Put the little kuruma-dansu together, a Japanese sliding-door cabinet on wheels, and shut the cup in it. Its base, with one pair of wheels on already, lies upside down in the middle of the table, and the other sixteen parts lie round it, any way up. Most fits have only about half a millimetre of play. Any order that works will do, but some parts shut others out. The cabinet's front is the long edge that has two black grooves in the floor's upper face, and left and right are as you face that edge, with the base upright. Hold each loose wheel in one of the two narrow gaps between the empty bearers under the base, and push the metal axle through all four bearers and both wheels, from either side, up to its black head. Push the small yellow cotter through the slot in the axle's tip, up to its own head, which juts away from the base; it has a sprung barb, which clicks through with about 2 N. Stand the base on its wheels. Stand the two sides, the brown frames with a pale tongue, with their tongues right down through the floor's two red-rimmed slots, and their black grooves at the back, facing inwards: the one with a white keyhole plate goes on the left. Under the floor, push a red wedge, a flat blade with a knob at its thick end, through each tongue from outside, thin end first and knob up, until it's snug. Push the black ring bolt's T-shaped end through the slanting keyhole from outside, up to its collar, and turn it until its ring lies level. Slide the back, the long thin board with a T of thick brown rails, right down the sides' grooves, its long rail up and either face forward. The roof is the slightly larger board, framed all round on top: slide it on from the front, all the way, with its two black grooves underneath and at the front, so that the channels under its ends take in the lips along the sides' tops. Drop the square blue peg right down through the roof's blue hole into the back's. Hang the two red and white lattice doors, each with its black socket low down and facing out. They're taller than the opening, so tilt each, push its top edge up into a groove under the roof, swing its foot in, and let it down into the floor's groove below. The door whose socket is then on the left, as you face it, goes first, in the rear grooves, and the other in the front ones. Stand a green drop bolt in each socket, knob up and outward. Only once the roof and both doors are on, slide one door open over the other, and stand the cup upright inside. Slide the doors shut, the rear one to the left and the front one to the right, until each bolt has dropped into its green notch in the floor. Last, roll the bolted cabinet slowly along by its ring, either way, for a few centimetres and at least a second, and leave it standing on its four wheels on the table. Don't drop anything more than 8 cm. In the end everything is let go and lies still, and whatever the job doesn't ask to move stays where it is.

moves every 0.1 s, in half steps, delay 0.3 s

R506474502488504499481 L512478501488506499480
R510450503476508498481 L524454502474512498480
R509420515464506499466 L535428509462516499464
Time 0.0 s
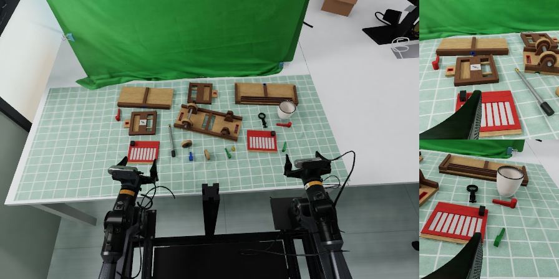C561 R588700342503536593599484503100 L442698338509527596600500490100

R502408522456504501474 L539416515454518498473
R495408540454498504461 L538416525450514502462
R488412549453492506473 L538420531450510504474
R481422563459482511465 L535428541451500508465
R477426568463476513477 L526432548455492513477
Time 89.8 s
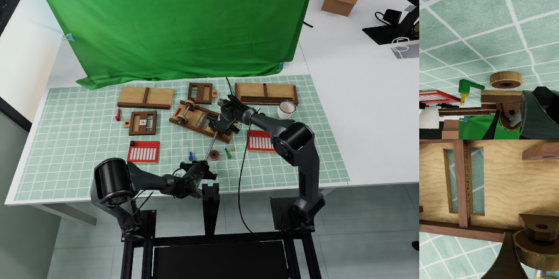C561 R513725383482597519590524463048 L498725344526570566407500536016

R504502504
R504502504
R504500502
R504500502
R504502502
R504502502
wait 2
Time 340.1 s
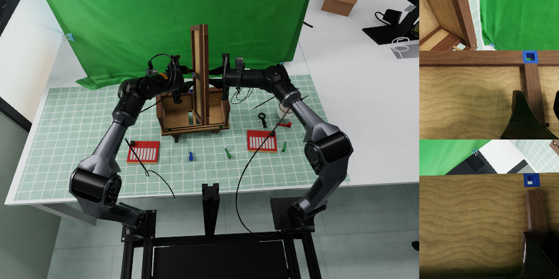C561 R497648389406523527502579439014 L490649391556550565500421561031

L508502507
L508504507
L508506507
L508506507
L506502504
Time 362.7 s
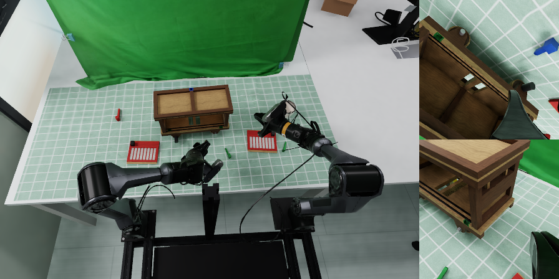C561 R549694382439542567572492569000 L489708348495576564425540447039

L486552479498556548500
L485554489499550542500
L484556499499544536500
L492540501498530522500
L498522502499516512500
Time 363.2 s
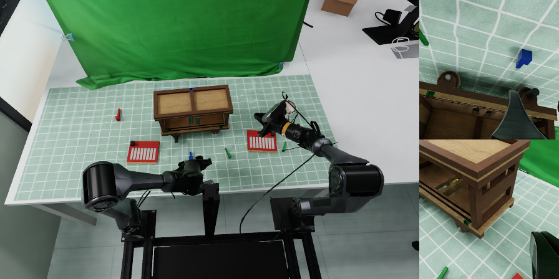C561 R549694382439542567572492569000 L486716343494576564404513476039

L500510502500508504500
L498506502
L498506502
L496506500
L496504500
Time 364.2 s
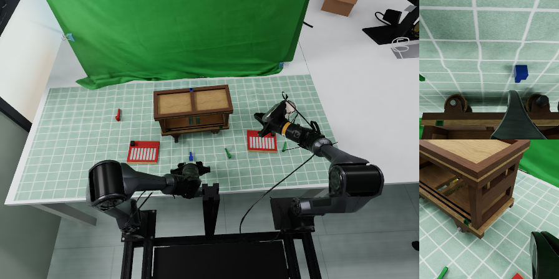C561 R549694382439542567572492569000 L485722343496576564400501492039

L498526526
L497536534
L499538534
L500526522
L500522520
L500522520502496498500
L500522520
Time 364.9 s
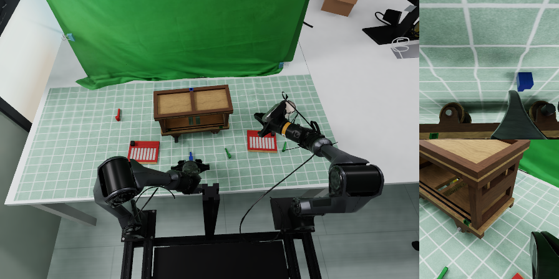C561 R549694382439542567572492569000 L484728348495576564400499493039

L501516516
L501510514
L503510512
L503510512
L503508510
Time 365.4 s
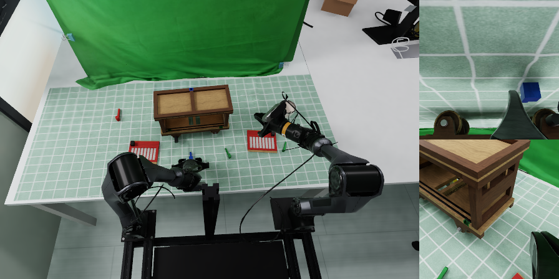C561 R549694382439542567572492569000 L484732352495576565400499493039

L503506510
L503506510
L503504510
L503502508
L506500506
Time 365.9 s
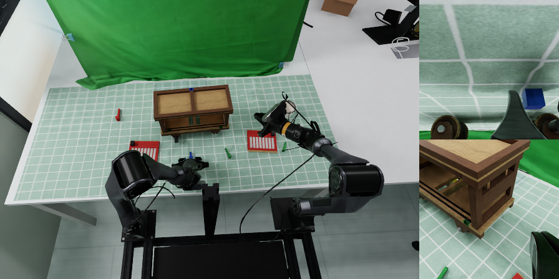C561 R549694382439542567572492569000 L483735354494576564400499493039

L506500504
L506500502
L504500502
L504500502
L504500502
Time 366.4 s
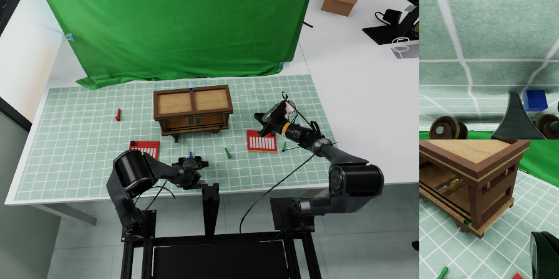C561 R549694382439542567572492569000 L483735354495576565400499493039

hold
hold
hold
hold
L500500500500500500460
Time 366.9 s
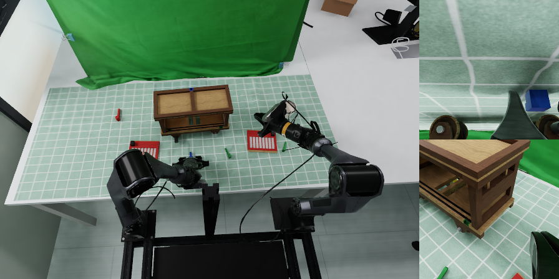C561 R549694382439542567572492569000 L484735355495576565400500492039

L500500500500500500460
L500500498500500500476
L500500498500500500484
L500500500500500502484
L500500500500500500484
hold
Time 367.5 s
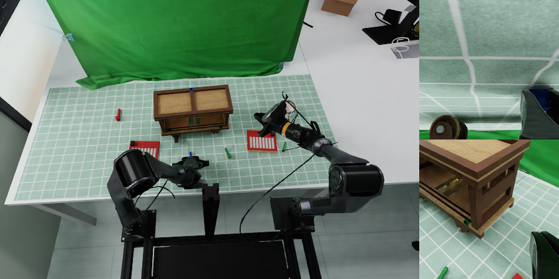C561 R549694382439542567572492569000 L484735355495576565400500492016

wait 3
R486476503510494501500 L500468500
R471452508522490504500 L500436500
R446426518538484505500 L501398508505488484490
R430406529550480508500 L499374518512476469490
R417410542554478508500 L490368521516464453490
R414426550552480508500 L484372523518460445490
R422452550542484505500 L478378520517458441490
R432468547536490505500 L477382518517456439490
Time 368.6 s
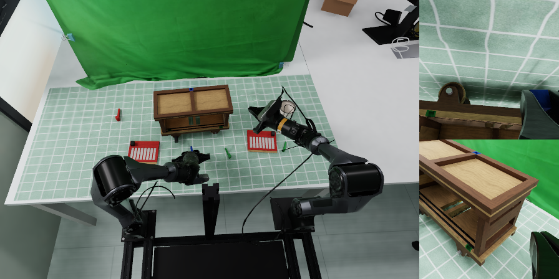C561 R538682385431525568564477573000 L486718356501574567403516484016

R457482531522494504500 L473386516515454437490
R479490518512498503500 L471390516513454435490
R493492510506500502500 L471396516509454435490
R496492506 L473400518507454434490
R496494504 L475406518505454434490
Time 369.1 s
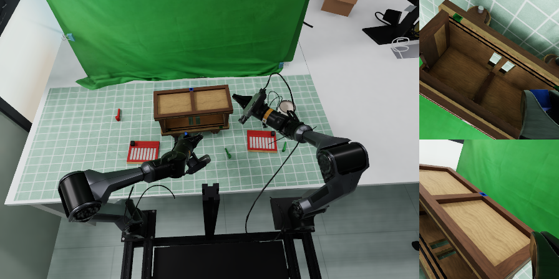C561 R526677392425510566559463572000 L483697360509565576422552465016

R496494504 L474410520505454432490
R498494504 L476416522503454432490
R498496502 L478418522501454432490
L482422525499454434490
L484424527499454434490
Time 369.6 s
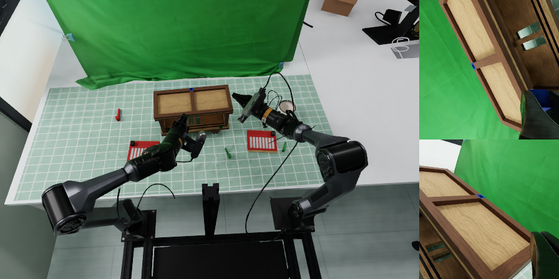C561 R526676393426508566559463571000 L479677365512555582471581450016

L486430531497454434490
L491438533497454434490
L493446538495454433490
L495450540495454433490
L497456544493454433490
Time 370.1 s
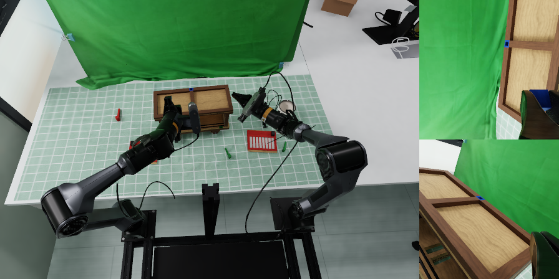C561 R526676393425508566559463571000 L478663371509551586525582449016

L498460546493454433490
L502468552493454433490
L504476556493454435490
L509492567491452435490
L514506575489452437490
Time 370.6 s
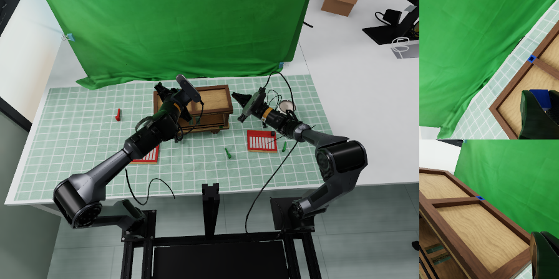C561 R526676393425508566559463571000 L479654381504551586572558462016

L519536588487450441490
L525560594484452447490
L521582592484454453490
L517590586485456457490
L509584561489466467490
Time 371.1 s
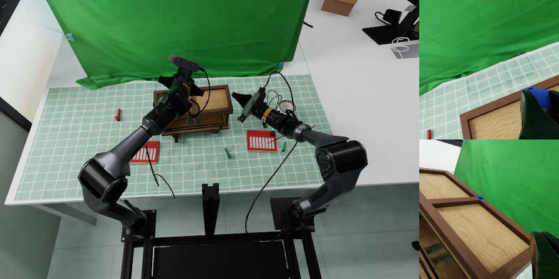C561 R526676393425508566559463571000 L483657396498556583596524486016

L505576540494476477490
L502540520499486486490
L503510510503494490490
L500492506504498496490
L498486504
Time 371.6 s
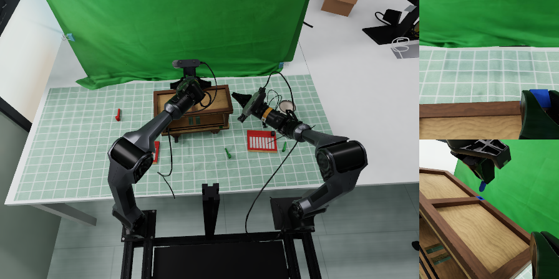C561 R526676393425508566559463571000 L486677410491566575600502510016

L498486504
L498488504
L498488504
L498488502
L498490502
L500492500
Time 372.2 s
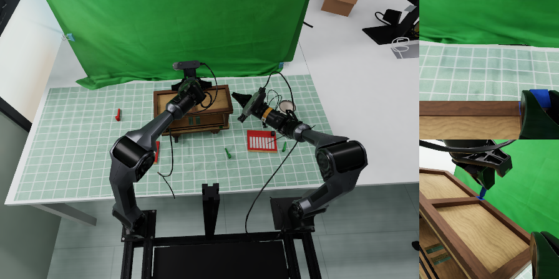C561 R526676393425508566559463571000 L486679411491566575599500512016

L500492500
L500494500
L500494500
hold
hold
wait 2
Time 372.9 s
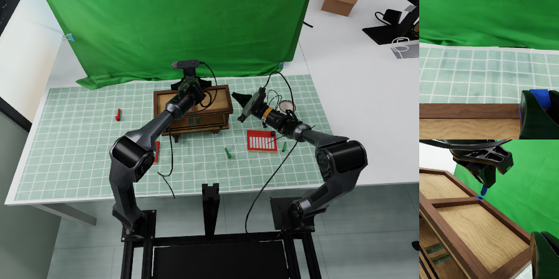C561 R526676393425508566559463571000 L486678411491565576599500511016

hold
L500506498
L498510496
L498508496
L500510496
L500508498
L500508498
L500508498
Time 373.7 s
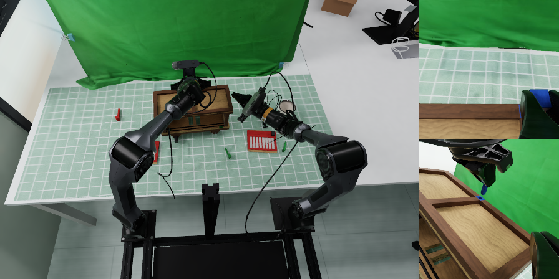C561 R526676393425508566559463571000 L486678411492564576599499512016

L500508498
L500508498
L500506498
hold
hold
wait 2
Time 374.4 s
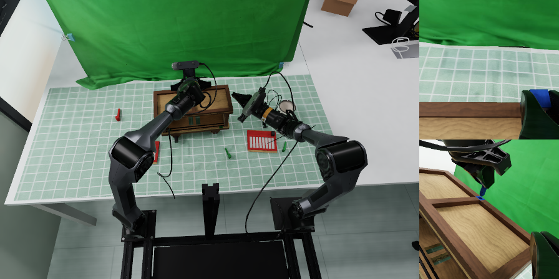C561 R526676393425508566559463571000 L486679411491565576599500512016

L502500500
L502502498
L502506500
L500510500
L500512500
L500514500
L502514500
L502514500
L500516500
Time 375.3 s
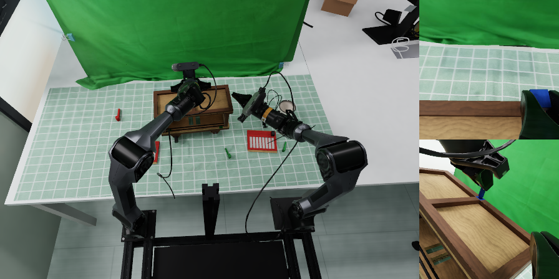C561 R526676393425508566559463571000 L486680410491565576599500512016

L500520500
L500520500
L500522500
L500524502
L500522502
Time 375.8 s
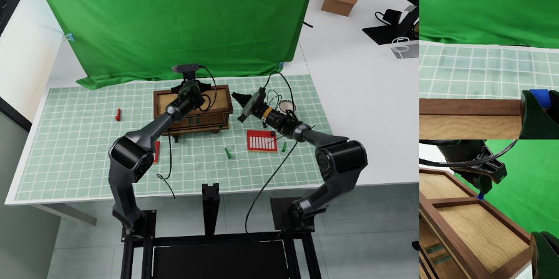C561 R526676393425508566559463571000 L486682410492564576599499512016

L500518502
L500516500
L500514500
L500512500
L500510500
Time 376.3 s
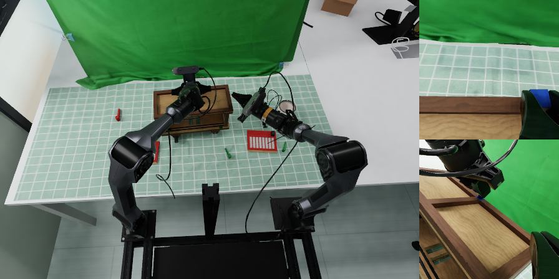C561 R526676393425508566559463571000 L486684410492564577599499512016

L500508500
L500508500
L500508500
L500506500
L500506500
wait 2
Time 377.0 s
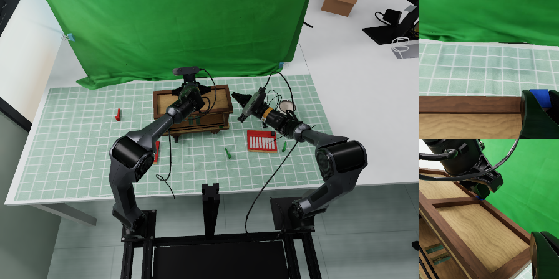C561 R526676393425508566559463571000 L486685411492564576599499511016

L498494498
L498496498
L498496498
L500496498
L500496498
L498496500
L498496500
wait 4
L500498500500502500514
L500498500500502500512
L500498500500502500509
hold
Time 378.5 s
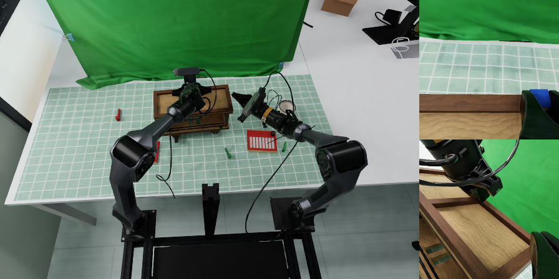C561 R526676393425508566559463571000 L486686411491565576599500512016

hold
hold
hold
hold
hold
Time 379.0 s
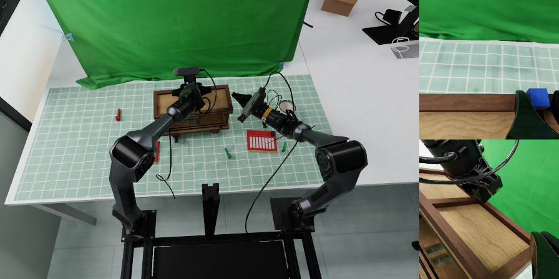C561 R526676393425508566559463571000 L486686410492565576599500511026

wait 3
R524504528494516496514 L504482478
R548506556489532491509 L504464454
R578514578481550484513 L470454446494498502500
R602518588473560482507 L440454443488498505500
R614522579467562483513 L405466453481498507500
R621526568461562487510 L379476461477498508500
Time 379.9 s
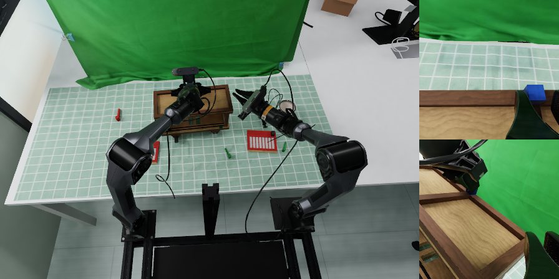C561 R529677398432512572565463567012 L486682407493564576599499510026

R619536545457560489513 L371480462477500506500
R616542531453558490509 L373482456480504504500
R602552510446552494508 L380486445482510503500
R589560497442548498505 L387490435482514501500
R574574482438544501500 L400502424484518499500
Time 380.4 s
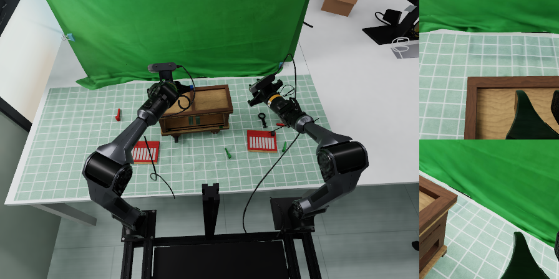C561 R553683413473541587586470541034 L462672398492573568599502510026

R564584473434540501500 L410510417484520499500
R549592462432534503500 L427522410488522497500
R534596452429530505500 L439528407490524495500
R518596443427524506500 L457532408496524496500
R509594438427520508500 L471532413502526494500
